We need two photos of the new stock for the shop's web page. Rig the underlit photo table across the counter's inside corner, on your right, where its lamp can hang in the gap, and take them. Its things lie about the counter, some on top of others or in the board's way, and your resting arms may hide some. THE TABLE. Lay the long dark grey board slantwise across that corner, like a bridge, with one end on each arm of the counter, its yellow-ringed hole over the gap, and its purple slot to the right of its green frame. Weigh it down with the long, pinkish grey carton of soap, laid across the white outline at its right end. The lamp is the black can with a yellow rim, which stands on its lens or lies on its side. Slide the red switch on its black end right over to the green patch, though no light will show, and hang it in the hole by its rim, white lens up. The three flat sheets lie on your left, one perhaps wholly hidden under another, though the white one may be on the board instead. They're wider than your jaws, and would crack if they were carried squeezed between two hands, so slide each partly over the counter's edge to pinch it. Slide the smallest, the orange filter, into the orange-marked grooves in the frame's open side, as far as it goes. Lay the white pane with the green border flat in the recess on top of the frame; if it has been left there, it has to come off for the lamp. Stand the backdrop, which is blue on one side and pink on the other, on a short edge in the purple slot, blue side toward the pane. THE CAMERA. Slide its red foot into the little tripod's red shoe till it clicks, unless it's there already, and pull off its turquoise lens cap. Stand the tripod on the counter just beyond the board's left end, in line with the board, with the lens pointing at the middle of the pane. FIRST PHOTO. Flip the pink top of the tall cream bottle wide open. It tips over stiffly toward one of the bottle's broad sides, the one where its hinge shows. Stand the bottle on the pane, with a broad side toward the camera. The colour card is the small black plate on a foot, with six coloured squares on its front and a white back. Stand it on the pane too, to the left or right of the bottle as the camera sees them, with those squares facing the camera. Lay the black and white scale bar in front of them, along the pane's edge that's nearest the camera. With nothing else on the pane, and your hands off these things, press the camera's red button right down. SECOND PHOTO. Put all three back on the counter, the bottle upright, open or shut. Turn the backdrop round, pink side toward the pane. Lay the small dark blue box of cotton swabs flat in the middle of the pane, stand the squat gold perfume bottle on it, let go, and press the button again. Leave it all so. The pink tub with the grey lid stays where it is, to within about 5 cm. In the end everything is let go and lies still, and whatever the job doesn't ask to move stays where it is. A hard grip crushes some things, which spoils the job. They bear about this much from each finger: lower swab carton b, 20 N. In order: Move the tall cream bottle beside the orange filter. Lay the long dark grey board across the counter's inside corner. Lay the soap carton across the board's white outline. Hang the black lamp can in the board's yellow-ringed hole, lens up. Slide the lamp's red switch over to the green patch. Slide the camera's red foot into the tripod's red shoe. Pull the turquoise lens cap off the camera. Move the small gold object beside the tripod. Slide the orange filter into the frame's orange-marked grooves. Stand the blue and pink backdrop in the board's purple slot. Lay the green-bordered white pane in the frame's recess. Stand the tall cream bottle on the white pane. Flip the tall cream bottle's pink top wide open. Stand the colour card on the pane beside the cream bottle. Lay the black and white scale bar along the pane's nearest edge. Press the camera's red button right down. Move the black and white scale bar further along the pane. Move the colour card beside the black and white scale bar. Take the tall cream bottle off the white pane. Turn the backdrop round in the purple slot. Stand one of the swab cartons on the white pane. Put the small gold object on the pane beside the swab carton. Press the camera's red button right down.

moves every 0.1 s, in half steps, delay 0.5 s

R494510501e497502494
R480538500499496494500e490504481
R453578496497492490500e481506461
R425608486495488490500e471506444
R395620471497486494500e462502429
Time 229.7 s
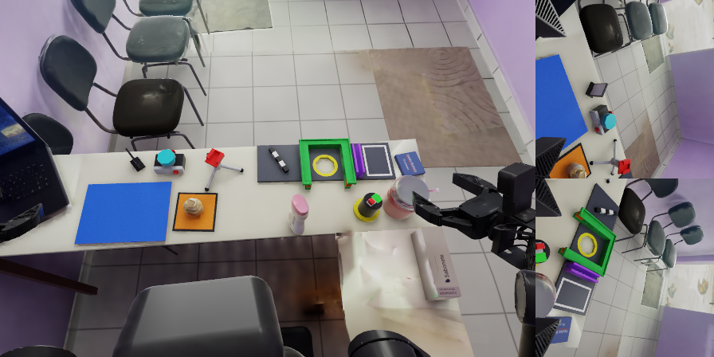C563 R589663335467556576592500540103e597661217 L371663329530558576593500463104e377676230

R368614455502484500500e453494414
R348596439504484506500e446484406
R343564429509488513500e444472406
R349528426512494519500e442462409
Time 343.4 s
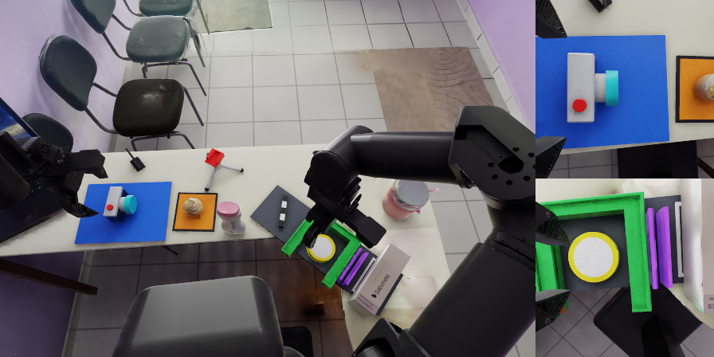C563 R532711317494599488429487430051e578590295 L387708345522598499497500400103e356620264

R492494519495534512500
R490496521497534514500
R490498519495534516500
R490498519495532514500
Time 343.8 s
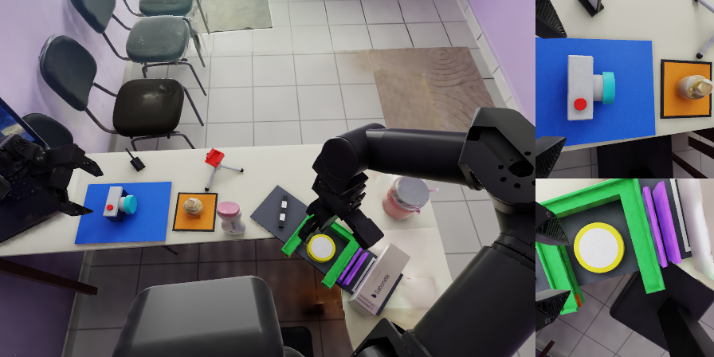C563 R530710318485598487418480446051e580591294 L386705345534594499498500400103e356621263

R489500517495530514500
R493502511497522510500
R495504510497518510500
R491504511497518510500
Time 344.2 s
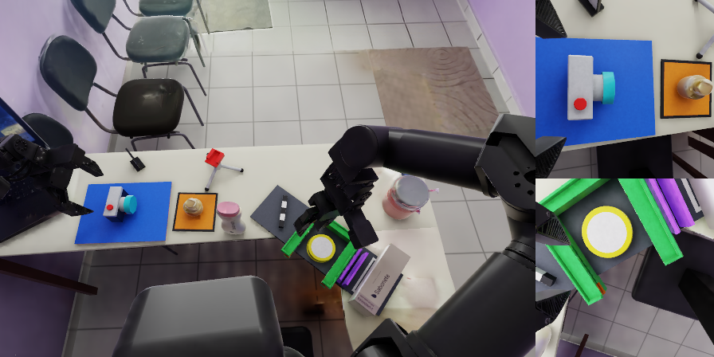C563 R526708322472595488410469469051e585593291 L386705345534594499498500400103e356621263

R493504511497518510500
R495504508497516508500
R495504506499514508500
R497504508499512506500
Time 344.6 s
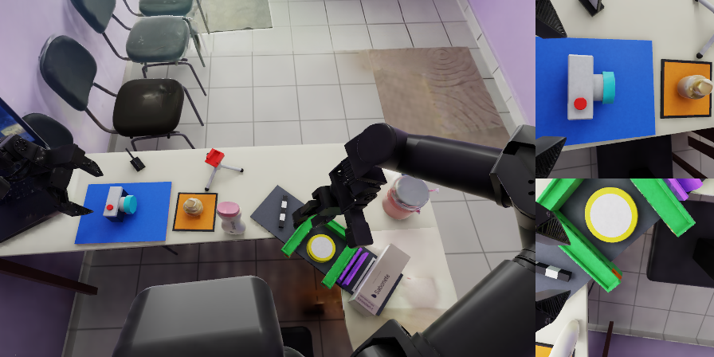C563 R523707325460592492409460486051e589596288 L386705345534594499498500400103e356621263

R494504504497512506500
R494504504497512506500
R496504504499510506500
R496504504499508506500
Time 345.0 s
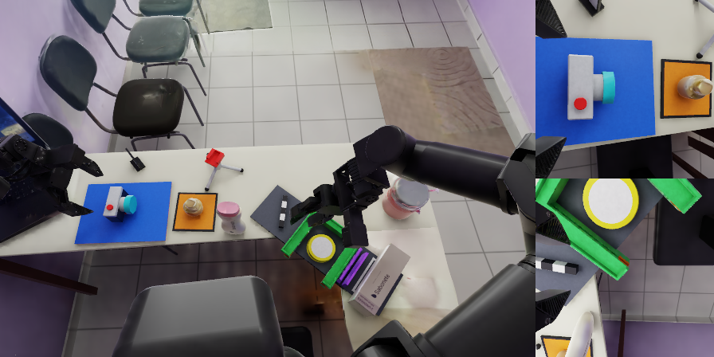C563 R521707327453588496412453498051e592598286 L386705345534594499498500400103e356621263

R496502500498506504500
R498504502498506504500
R496502502498508504500
R496504504497510506500
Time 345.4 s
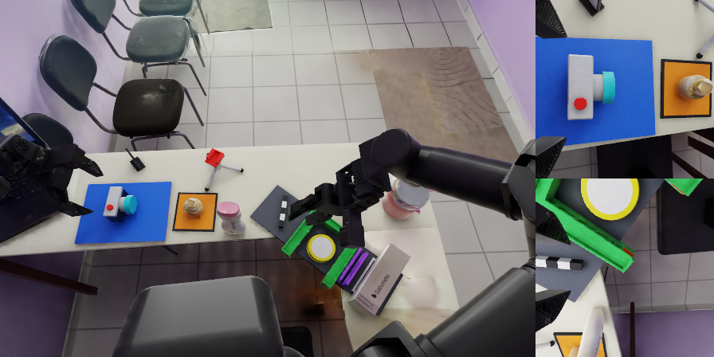C563 R520707329449586499414449505051e594600285 L386705345534594499498500400103e356621263

R496504502497508506500
R498504504498508504500
R497504506498508504500
R496504502499508506500
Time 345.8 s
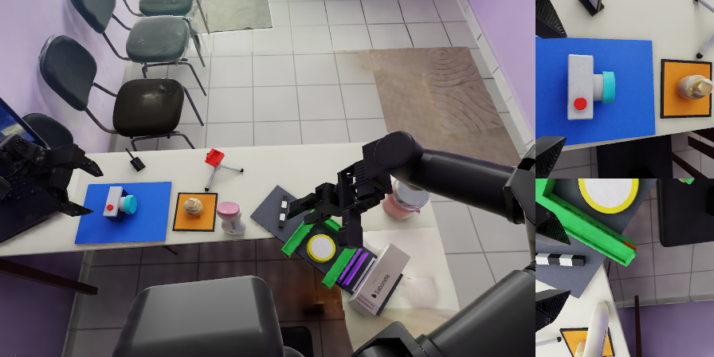C563 R519707330446584501416446510051e595601284 L386705345534594499498500400103e356621263

R496504502499508506500
R498502500498506502500
hold
hold
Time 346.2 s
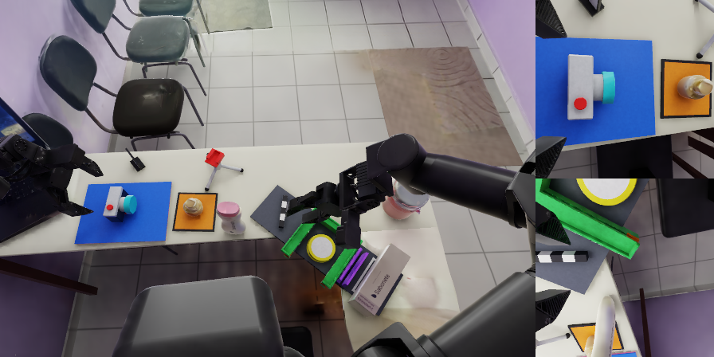C563 R518707331442582503419443515051e596602283 L386705345534594499498500400103e356621263

hold
hold
R491502509497512510500
R481500518494524521500
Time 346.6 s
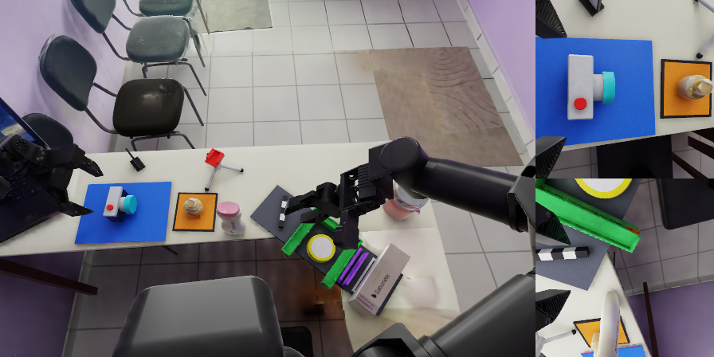C563 R517707331440580505422440519051e597603283 L386705345534594499498500400103e356621263

R491504509495516512500
R491504511495516512500
R480498520494524521500
R489502513495516514500
R489504511493516515500
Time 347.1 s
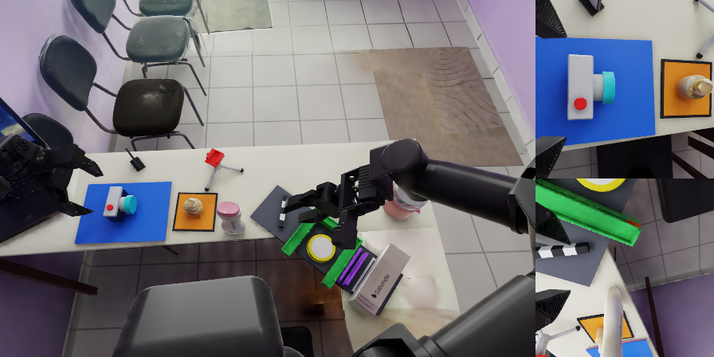C563 R515707333436577507426437525051e597604282 L386705345534594499498500400103e356621263

R480498520492522521500
R489504513495516514500
R489504513495514514500
R482500520492520521500
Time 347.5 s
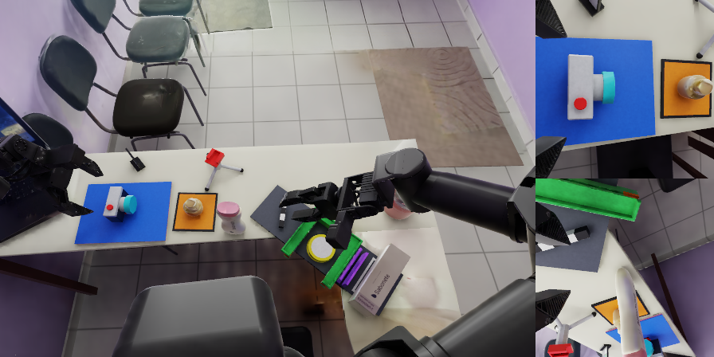C563 R513707335429570514438430537051e599608281 L386705345534594499498500400103e356621263

R487504513493516515500
R487504511493514515500
R479498518492518523500
R485504511493514517500
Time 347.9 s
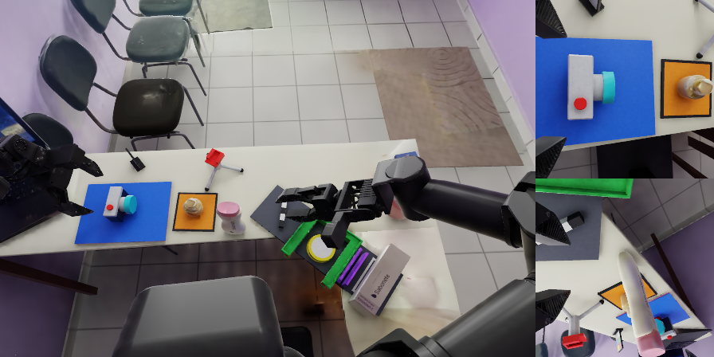C563 R509707338423561520453425547051e600611281 L386705345534594499498500400103e356621263

R485506509493512515500
R479500518492518521500
R483504511493512517500
R483506509491510515500
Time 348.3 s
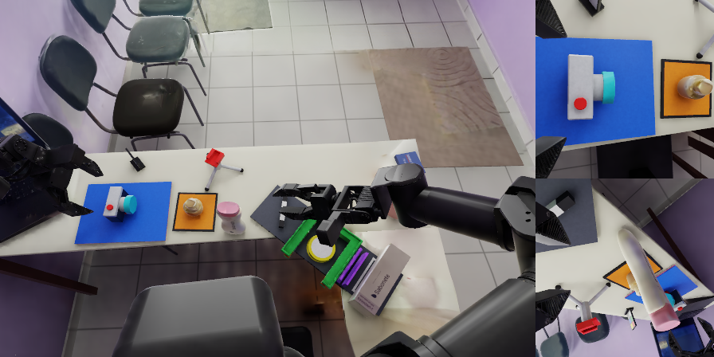C563 R506706342419551528470423556051e599615281 L386705345534594499498500400103e356621263

R480500520490514519500
R479502514489512517500
R479504512489510517500
R477500516490510519500
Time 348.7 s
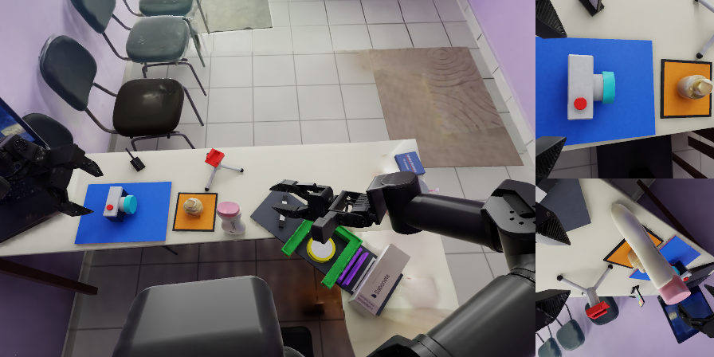C563 R503706345416542535487423562051e598619283 L386705345534594499498500400103e356621263

R477502516488510519500
R477504516487510517500
R477504518487510517500
R475500518488508519500
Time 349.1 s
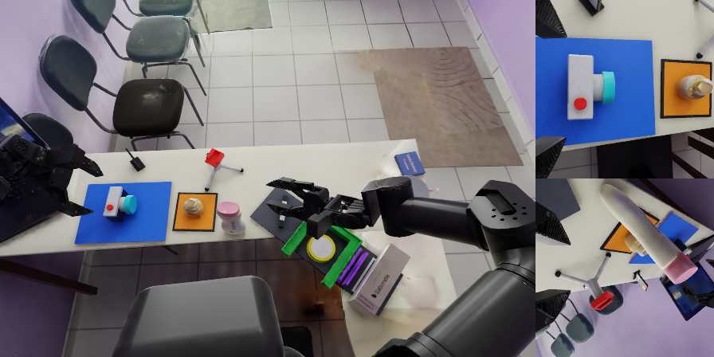C563 R500706349415534540503427568051e596624286 L386705345534594499498500400103e356621263

R483502509493504511500
R483502509491504511500
R479498518487506515500
R475502516487506517500
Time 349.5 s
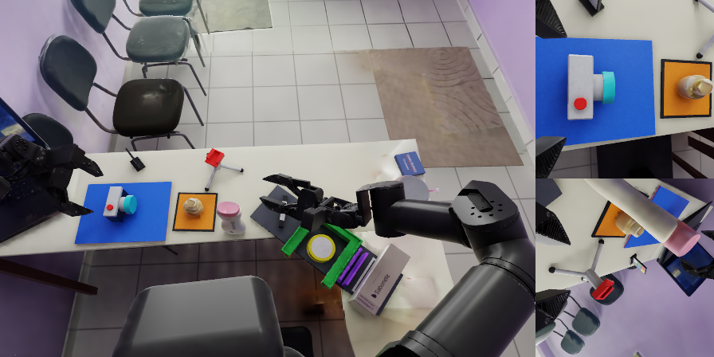C563 R496706353415526545519435574051e593628289 L386705345534594499498500400103e356621263

R481502512491504513500
R481504510489504511500
R479500516487506513500
R475500514487504515500
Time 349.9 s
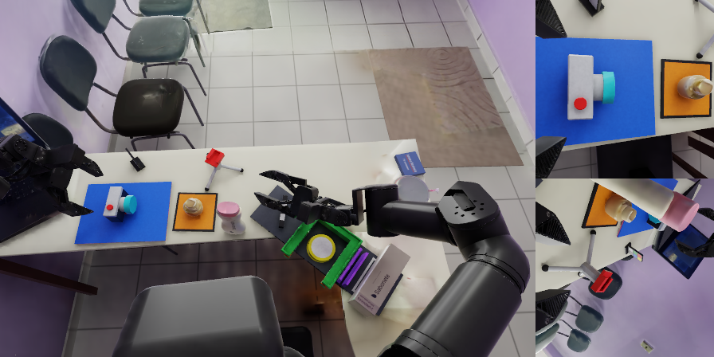C563 R493706356415521547529443577051e589633291 L386705345534594499498500400103e356621263

R481502510489504511500
R483502509489502509500
R483502511487502509500
R483500511487502509500
